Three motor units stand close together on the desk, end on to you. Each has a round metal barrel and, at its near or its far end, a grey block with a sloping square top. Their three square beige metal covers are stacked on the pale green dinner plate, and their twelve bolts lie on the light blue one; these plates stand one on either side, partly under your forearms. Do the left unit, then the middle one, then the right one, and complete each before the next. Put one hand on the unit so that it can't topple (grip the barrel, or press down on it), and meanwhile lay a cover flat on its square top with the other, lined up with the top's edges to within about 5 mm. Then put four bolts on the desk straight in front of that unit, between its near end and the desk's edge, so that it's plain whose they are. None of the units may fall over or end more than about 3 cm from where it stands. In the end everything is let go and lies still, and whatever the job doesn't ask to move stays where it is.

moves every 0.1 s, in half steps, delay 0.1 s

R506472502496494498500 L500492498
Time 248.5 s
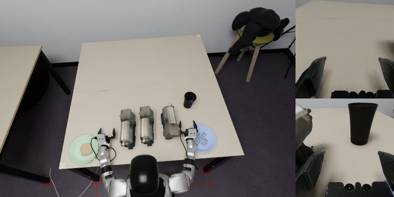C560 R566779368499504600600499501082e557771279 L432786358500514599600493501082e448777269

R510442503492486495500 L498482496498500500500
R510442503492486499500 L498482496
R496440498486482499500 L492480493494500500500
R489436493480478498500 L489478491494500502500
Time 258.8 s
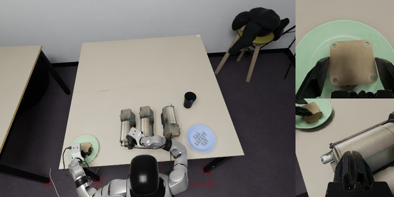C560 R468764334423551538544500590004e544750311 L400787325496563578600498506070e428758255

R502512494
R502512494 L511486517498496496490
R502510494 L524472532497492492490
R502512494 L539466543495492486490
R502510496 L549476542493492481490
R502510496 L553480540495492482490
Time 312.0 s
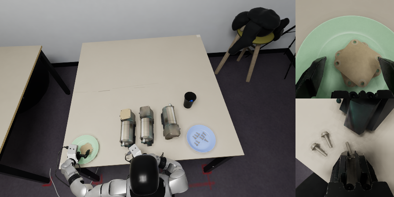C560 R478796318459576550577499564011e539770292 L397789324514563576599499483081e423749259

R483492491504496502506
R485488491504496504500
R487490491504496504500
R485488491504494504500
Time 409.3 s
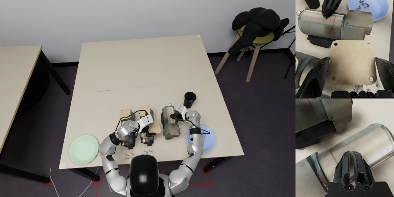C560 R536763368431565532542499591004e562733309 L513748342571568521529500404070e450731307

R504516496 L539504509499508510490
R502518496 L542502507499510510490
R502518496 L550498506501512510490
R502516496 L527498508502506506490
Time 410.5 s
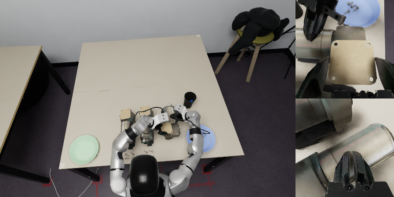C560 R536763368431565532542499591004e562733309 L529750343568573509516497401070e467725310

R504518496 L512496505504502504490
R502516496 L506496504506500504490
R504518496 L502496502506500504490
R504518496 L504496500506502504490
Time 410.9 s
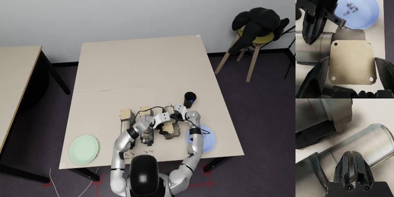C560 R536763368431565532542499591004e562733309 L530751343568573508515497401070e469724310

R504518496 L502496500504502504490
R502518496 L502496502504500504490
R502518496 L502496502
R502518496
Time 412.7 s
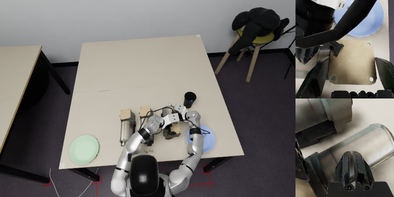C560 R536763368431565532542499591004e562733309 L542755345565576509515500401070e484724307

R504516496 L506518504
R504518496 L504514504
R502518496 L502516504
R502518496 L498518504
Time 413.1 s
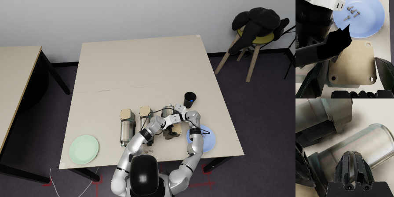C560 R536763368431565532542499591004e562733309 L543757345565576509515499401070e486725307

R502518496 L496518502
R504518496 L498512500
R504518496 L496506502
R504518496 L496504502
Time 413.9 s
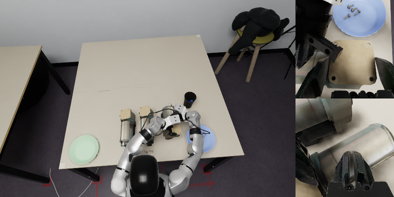C560 R536763368431565532542499591004e562733309 L543759345565576509515500401070e485726307

R502518496
R504518496
R504518496
R504518496 L502500498500500500514
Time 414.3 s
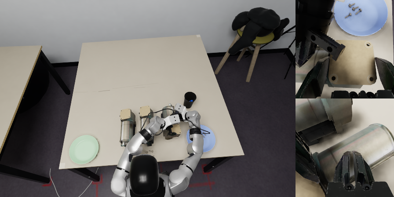C560 R536763368431565532542499591004e562733309 L542759345564576510515500401070e485726307

R502518496 L502500498500500500513
R502516496 L502500498498500500511
R502518496
R504518496
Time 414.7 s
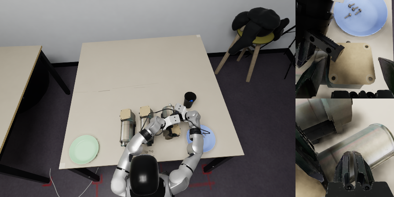C560 R536763368431565532542499591004e562733309 L543759345564576510516499401081e485726307

R502518496
R504518496
R504518496 L502490500
R504518496 L504480500
R502518496 L502470502
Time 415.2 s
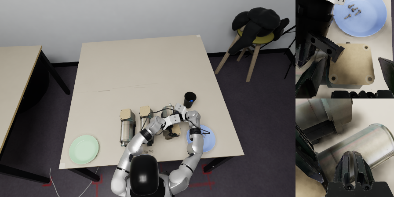C560 R536763368431565532542499591004e562733309 L543757345565576509515499401081e487725306

R502518496 L498464504
R502518496 L496478506
R502518496 L493494508
R502518496 L492504505
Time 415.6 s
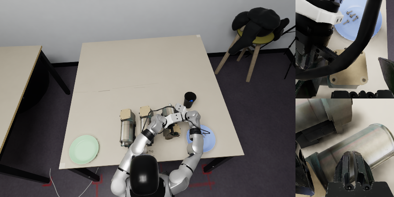C560 R536763368431565532542499591004e562733309 L544753345565575509515499401081e490721304

R504518496 L494502506e492502505
R504518496 L496502504
R504518496 L494504506
R502518496 L496502502e492502505
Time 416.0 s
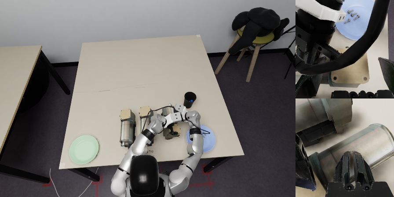C560 R536763368431565532542499591004e562733309 L543753345565576510516499401081e491721304

R502518496 L500502500e490502505
R502516496
R502518496
R502518496
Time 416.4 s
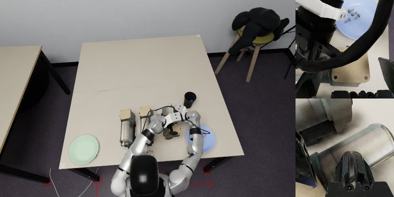C560 R536763368431565532542499591004e562733309 L543753345564576509515499401081e491722304

R504516496
R504518496
R518512505496508498500 L476494500500500498500
R533506515498514500500 L450488500502500496500
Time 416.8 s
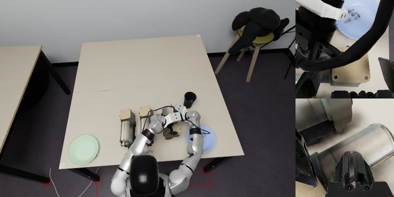C560 R536763368431565532542500591004e562733309 L542753346565576510516499401081e486723305

R549504518500522502500 L434488493503498492500
R561504517502528504500 L441490479503500490500
R559502513502528504516 L439490483503494486500
R555498510504526506516 L439488487505490484500
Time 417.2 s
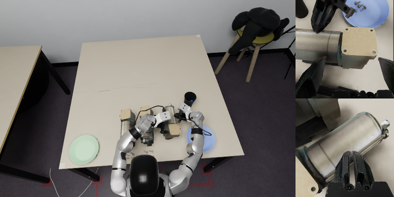C560 R544764370435564540554501584008e562733309 L529753347566574514521500402081e470727310

R556500506506524506509 L437488487507488485500
R556504502506524506500 L435486489509488485500
R552504498506522504500 L435484489509488483500
R549502494506520504500 L435484491509488483500
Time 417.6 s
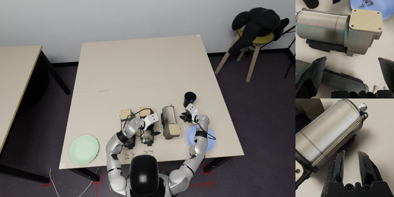C560 R554766371441562551566502575020e566734306 L515754346569568523530501405081e455735309

R547502490504518504500 L435484491509486483500
R545502487504518502500 L432484493511486485500
R545504486502516502500 L432484493511486485500
R544506481502514500500 L430484493511486485500
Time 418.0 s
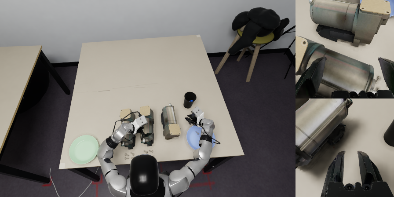C560 R563768369447561559575502566020e571736301 L502755345571563532540502408081e443741302

R542508479502514500500 L432482493513486485500
R542508475500512498500 L430482495513486485500
R538506477500510500500 L430482495513484485500
R540508475500510498500 L428482492513484487500
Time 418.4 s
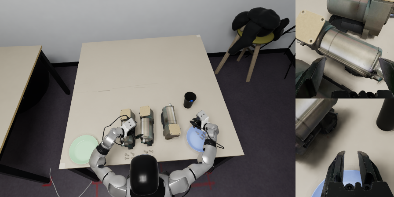C560 R571771364452562562580502560020e575737295 L488756344570557542550503413081e433745293

R540510471498510498500 L429482490513484487500
R537510469498510496500 L428480492513484487500
R535510469498508496500 L426480492513484489500
R535510467498508496500 L424478492515484489500
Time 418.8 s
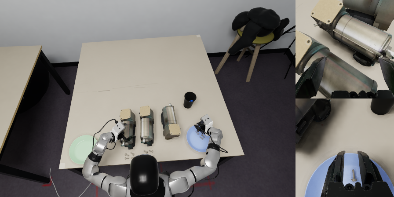C560 R578775358457566562584503554020e578737290 L474757343568552552560502420081e427747282

R533508468498506496500 L424480492513484491500e486508447
R533510466496506496500 L422478492513482491500e490510451
R531512466496506496500 L416478493515480493500
R533514462494506494500 L414482491512480495500
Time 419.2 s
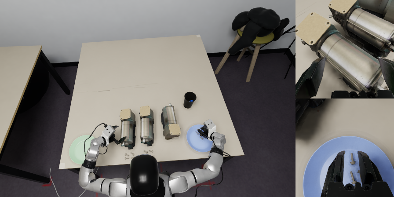C560 R584779351462570561586503551020e580736285 L460758340565546561568500427081e424748271

R531514462494506494500 L414480491512480495500
R529514464496506494500 L417482487510478497500
R520506479498504496500 L442482491508484499500
R515504483500504496500 L450484492508486499500
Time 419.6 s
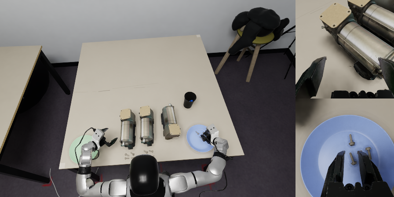C560 R588783344465573559588503548020e582735281 L448758338559542569576500435081e423749264

R518506481498506496500 L451488490506486496500
R518510475496506496500 L447492488504484496500
R515502487 L462488493506490498500
R513504491500504496500 L468490494506490498500
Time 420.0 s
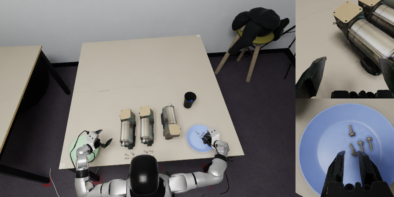C560 R590785340468575558589503546020e582734279 L440757336554539574581500441081e423750260

R513506493500506496500 L471492492504490498500
R511508491498506496500 L471494492502488498500
R510504495 L475492492504490498500
R512504495 L477494492502490498500
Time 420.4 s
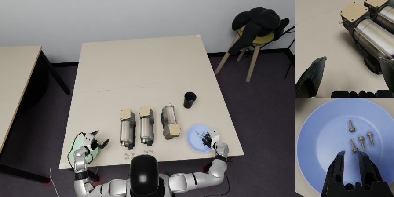C560 R590787339470576558590502544020e582735278 L436757335552538577583499445081e424751258

R513506493500504496500 L477494492502490498500
R513508491498506496500 L478494494502490498500
R511508491498506496500 L480496494502492498500
R510500497 L486496495
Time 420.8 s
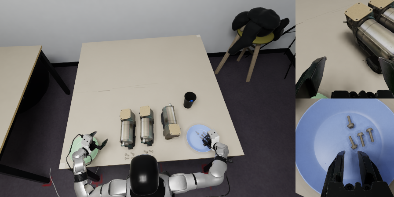C560 R591789338471576558590502543020e583735277 L434757334549536579585498448081e424751257

R510496497 L490496497
R510494499 L492496497
R510496497 L492496497
R510496497 L494496498
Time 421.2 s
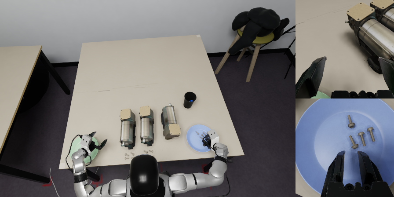C560 R591789338472576558591501542020e583735277 L433757334548536580586497449081e424752257

R508496499 L494496498
R504496500 L496496498
L498496498
hold
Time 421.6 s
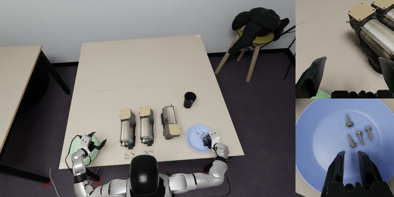C560 R592788338473577558591501541020e583734277 L432756334547535581587498450081e424752256

hold
hold
hold
R499510518500500500515
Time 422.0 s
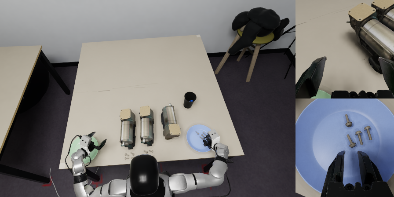C560 R592788338473577558591501541020e582735278 L432756334547535581587498450081e424752256

R495520538500500500515
R500536528496500498508
R506548502490500495500
R507540492492500495500
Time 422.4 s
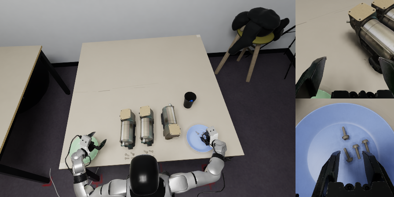C560 R591792344473575560592501540034e581740282 L432756334547536581587498450081e424751256

R502528496
R498516496
R496510498
R494506498498496500466
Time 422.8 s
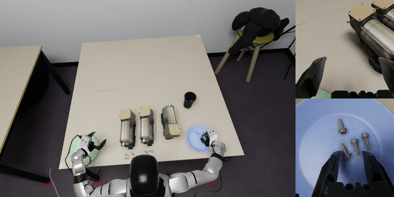C560 R592795344474576560592500539034e580742283 L432756334547536581587498450081e424751256

R496506498498496500466
R494506498496496500480
R496508498496498500491
R496508498496498500491
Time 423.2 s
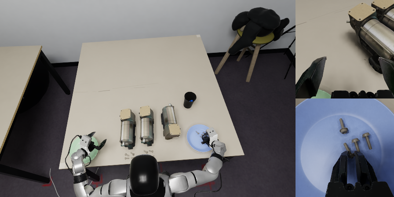C560 R592794344474576560592500540010e580742284 L432756334547536581587498450081e424751256

R496506496498498500491
R496494496
R496482496
R498454498
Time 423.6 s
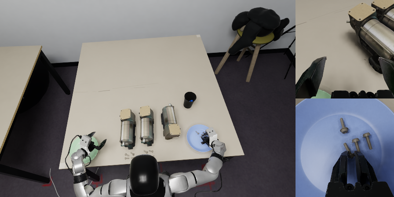C560 R592794343474577558591500542010e580741283 L432756334547536581587498450081e424751256

R500424506
R497438510
R493468509504502504491
R497486508
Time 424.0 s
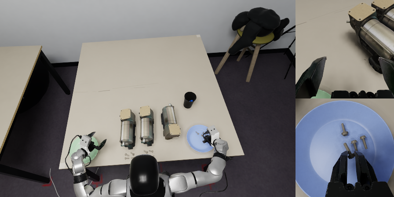C560 R592787343474578556591500542010e582735281 L432756334547536581587498450081e424751256

R503486508
R503486508
R503486508506502500491
R504490506
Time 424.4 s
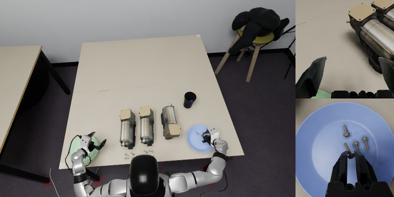C560 R591786343473578557591501541010e582735281 L432756334547536581587498450081e424751256

R502494504
R502496502
hold
hold
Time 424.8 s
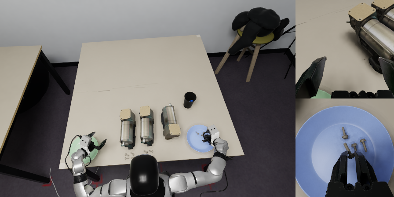C560 R592785344473577558591501541010e582733280 L432756334547536581587498450081e424751256

hold
R477490488500490500491
R454480476502482500491
R428482470504472504491
R414488477507466509491
R411494479507462509491
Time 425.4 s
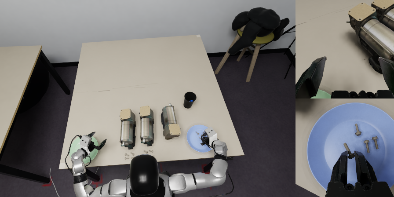C560 R585783338468578554586500551010e583729277 L432756334547536581587498450081e424751256

R416498477508462505491
R418504475506466504491
R420506476504468504491
R420510476504472504491
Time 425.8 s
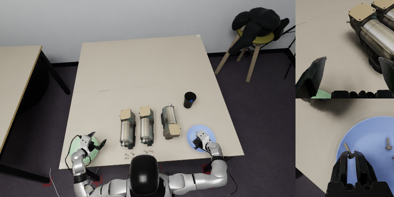C560 R569783333453574548572501569010e583725275 L432756334547536581587498450081e424751256

R422514472502476502491
R424522470500482500491
R424522472500486500491
R424526472498492500491
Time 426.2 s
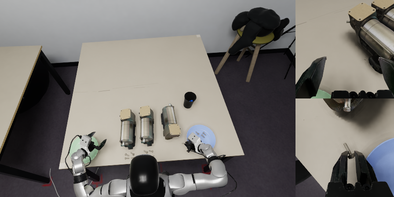C560 R557784330448573544565500576010e583724275 L432756334547536581587498450081e424751256

R428528474
R449522480
R459524483496502498491
R463524485
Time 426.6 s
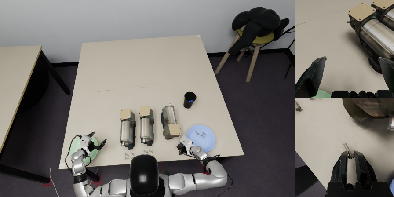C560 R547787328447573543564500577009e583726275 L432756334547536581587498450081e424751256

R461524485498502498491
R469522486498502498491
R479516488
R483516491
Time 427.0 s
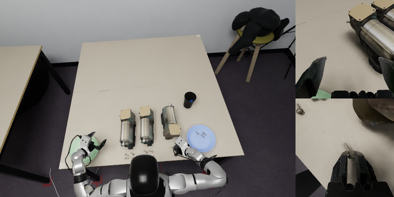C560 R541791326449574544566500575009e583731275 L432756334547536581587498450081e424751256

R485516491
R485516491498500500491
R485516491
R483516493
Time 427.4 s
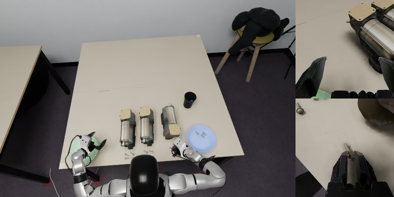C560 R539793326450574544567501574009e583733275 L432756334547536581587498450081e424751256

R483516493
R487512491
R491508491500498498514
R492504493500498500510
